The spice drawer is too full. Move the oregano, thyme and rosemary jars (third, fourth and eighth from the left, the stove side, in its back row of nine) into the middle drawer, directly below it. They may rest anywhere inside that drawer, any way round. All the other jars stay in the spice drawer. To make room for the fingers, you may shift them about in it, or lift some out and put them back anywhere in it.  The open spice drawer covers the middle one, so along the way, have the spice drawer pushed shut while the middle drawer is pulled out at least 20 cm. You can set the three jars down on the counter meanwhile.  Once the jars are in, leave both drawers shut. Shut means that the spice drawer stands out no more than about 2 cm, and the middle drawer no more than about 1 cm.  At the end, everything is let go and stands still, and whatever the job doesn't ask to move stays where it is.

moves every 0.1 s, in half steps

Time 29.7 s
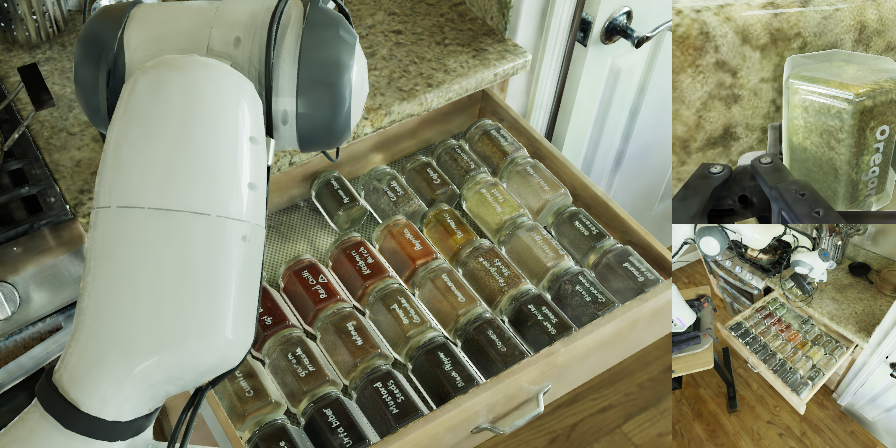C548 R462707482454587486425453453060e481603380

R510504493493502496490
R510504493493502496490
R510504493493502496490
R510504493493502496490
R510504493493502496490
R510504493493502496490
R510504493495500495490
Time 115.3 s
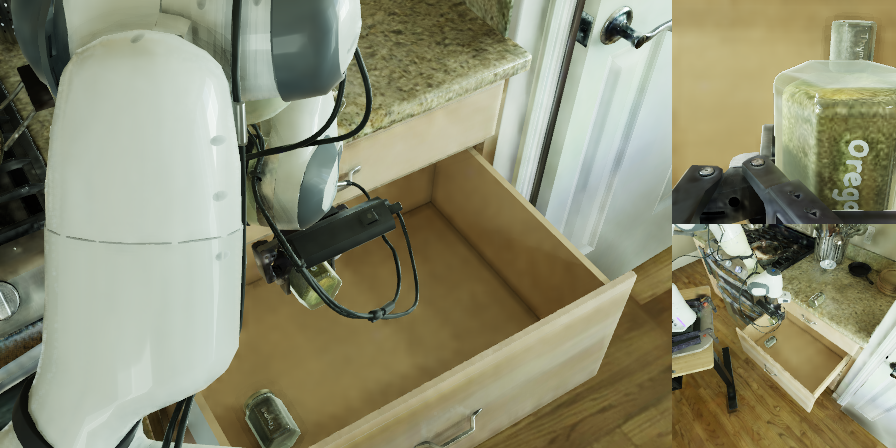C548 R492738434502600497414500449066e479582369

R507580517507502502490
R508584521507502504490
R508594521507502504490
R506580521507502504490
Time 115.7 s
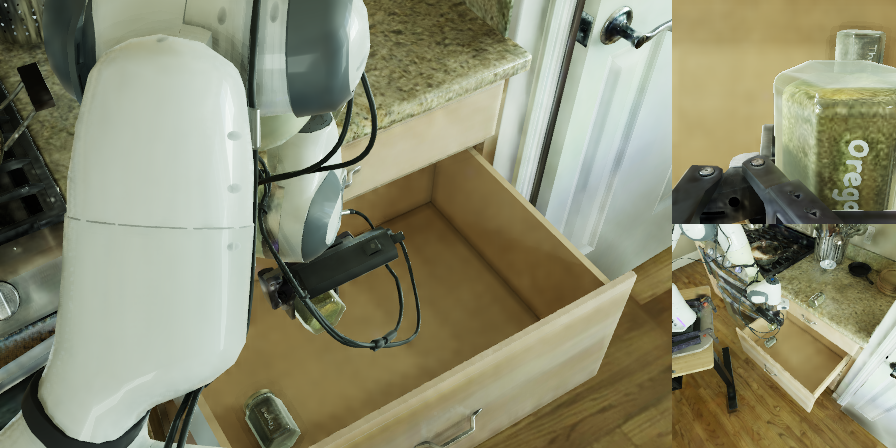C548 R494749432502600497414500448066e481589374

R506586523507502504490
R505590524507502502490
R505600524507502502490
R503584524507502502490
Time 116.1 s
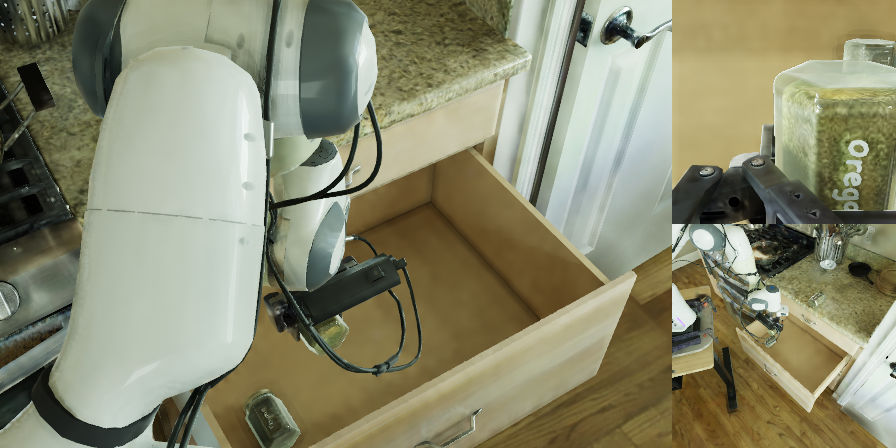C548 R495761431502600497414500448066e482599378

R503590524507502504490
R501594527507502504490
R501602527507502504490
R501588527507502504490
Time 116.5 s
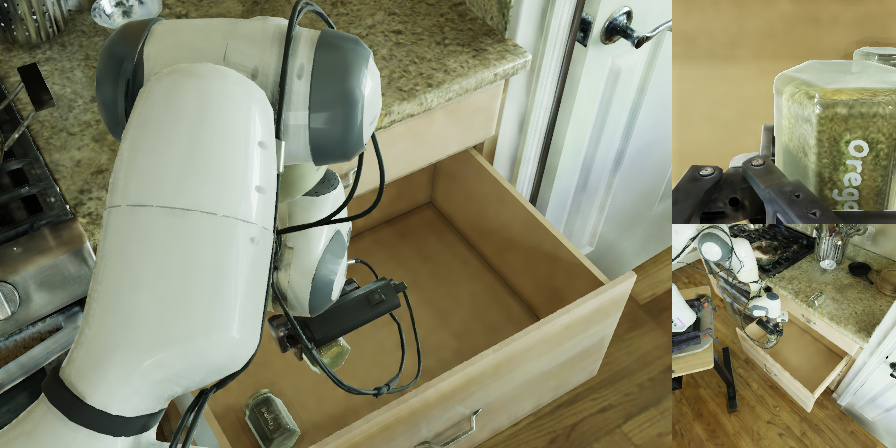C548 R495772430502600497415500448066e483609382

R499592527507502504490
R497596528507502504490
R498606530507502502490
R497590528507504502490
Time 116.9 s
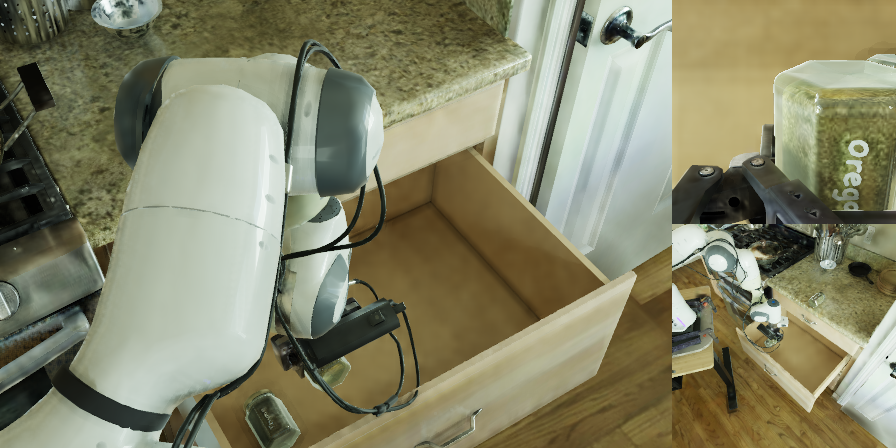C548 R496784430501600496415499448066e484620384

R497596528507504502490
R497600526509504502490
R497608526509504502490
R496592524509504504490
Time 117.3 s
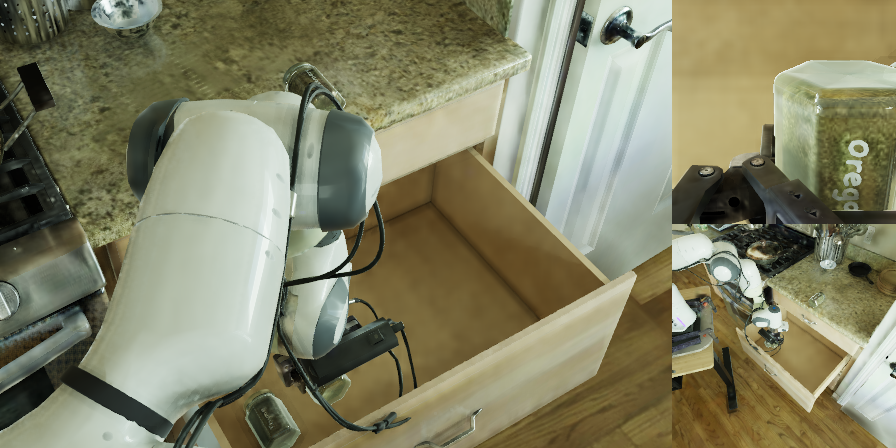C548 R496796431501600497415499448066e484632385

R496594524507504504490
R496588524507504504490
R496584524507504502490
R496578522507504502490
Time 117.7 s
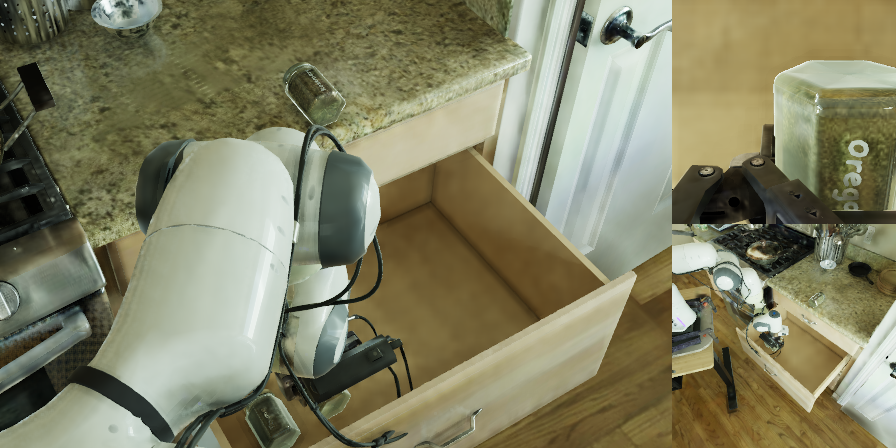C548 R496807431502600498415500448066e484643384

R497568518505504503490
R497560518505504503490
R496544516505504503490
R496538514503504503490
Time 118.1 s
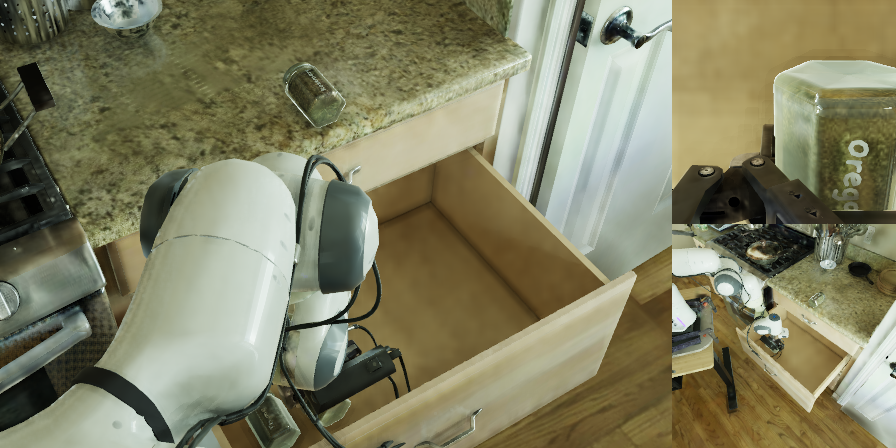C548 R496813432502600499415501447066e484650382

R495534512503504503490
R494534510501504504490
R496536507501504504490
R495536505501504504490
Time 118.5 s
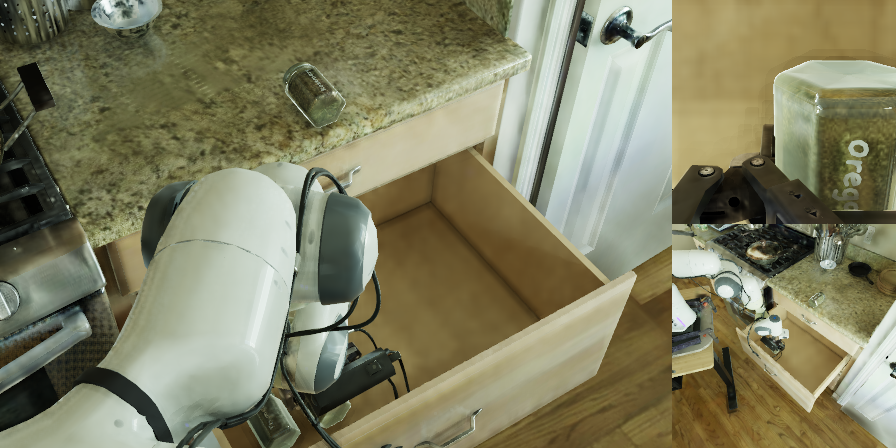C548 R496816433502600499415501447066e484653382

R495536505501504504490
R495530505501504504490
R495524505501504504490
R495518505501504504490
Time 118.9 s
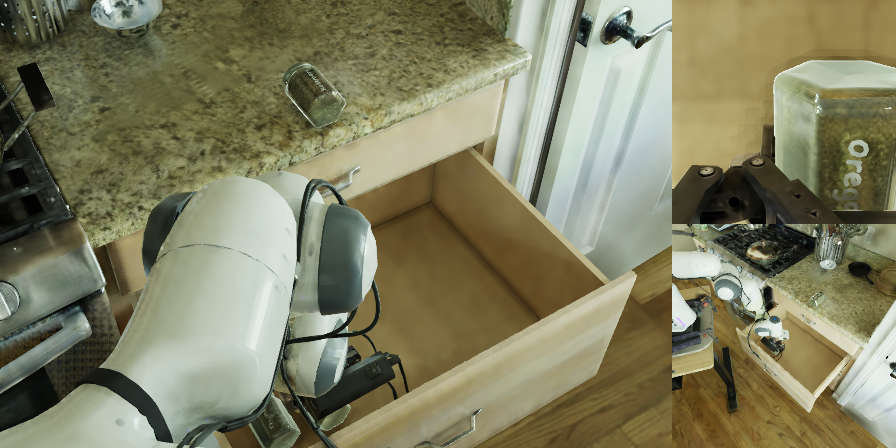C548 R496818433502600499415501447066e484656381

R495516504501504504490
R497512503
R496510501
R496508501
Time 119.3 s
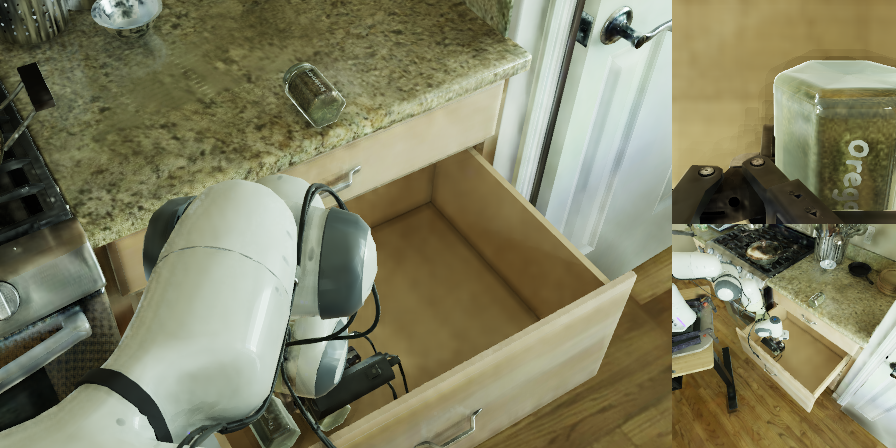C548 R496819434501600500415501447066e484657381

R496508501
R496508501
R496508501
R496508499
R496508499
R496508499
R496506501
R496506501
R498506501
R498506501
R498504501
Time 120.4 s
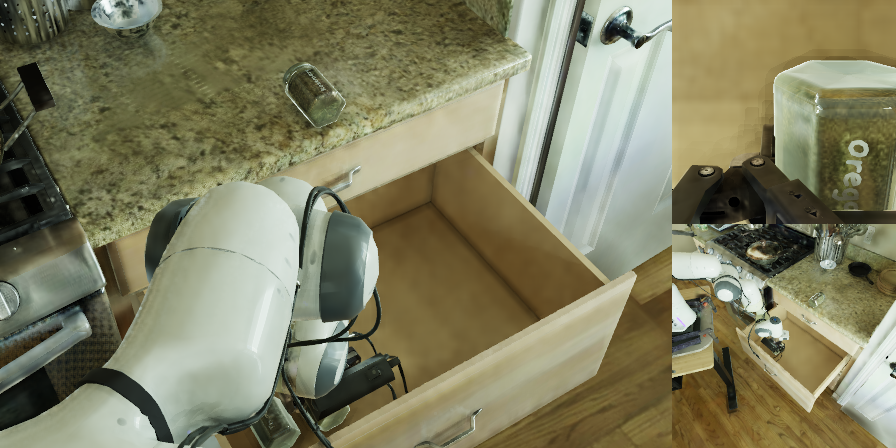C548 R496819434501600500415501448066e485657380

R498504499
R498504499
R498504499
R498504499
R498504499
R498504499
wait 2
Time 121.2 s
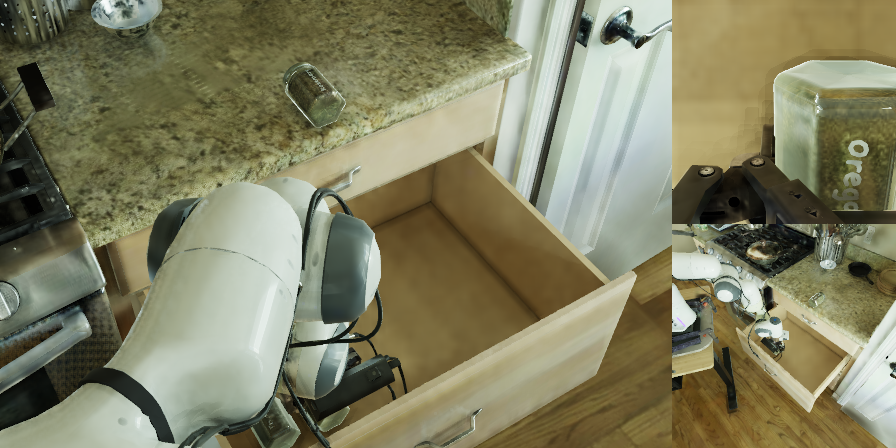C548 R495819434500600500414500449066e485657380

hold
hold
hold
R499504498500500500514
R499504498500500500514
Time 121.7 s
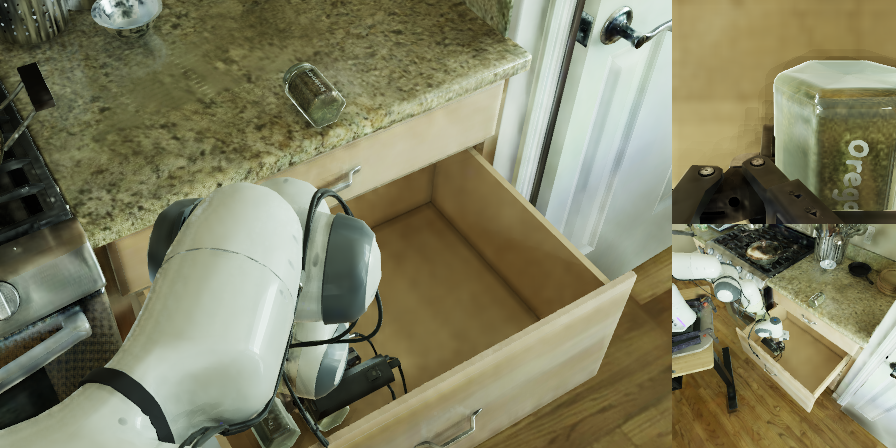C548 R495819434500600500414500449069e485657380

R499504498500500500514
R499502498500500500508
hold
hold
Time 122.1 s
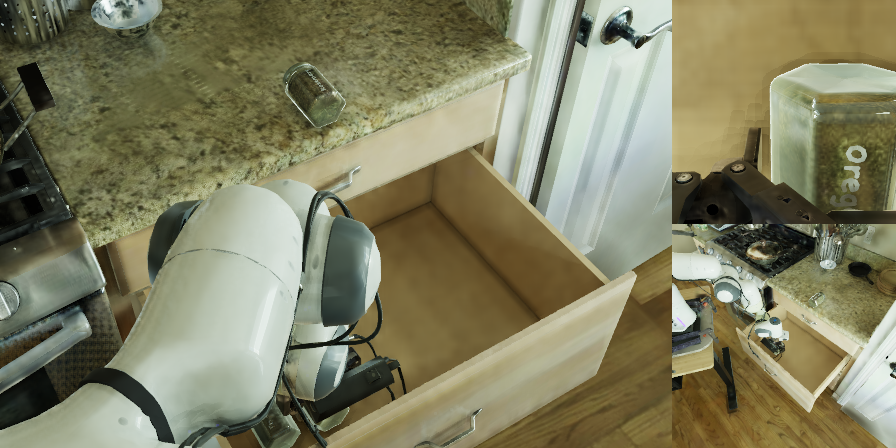C548 R495820434500600500414500449080e485657380

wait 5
R501468502
R500438500
R502392501
R501356498
R506330500
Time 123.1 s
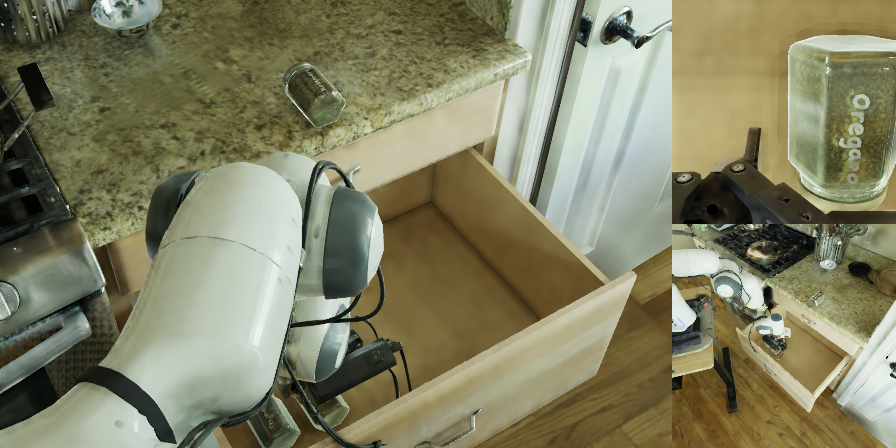C548 R496809437500600501414501449080e486648382

R508318498
R510316499
R513320496
R513324496
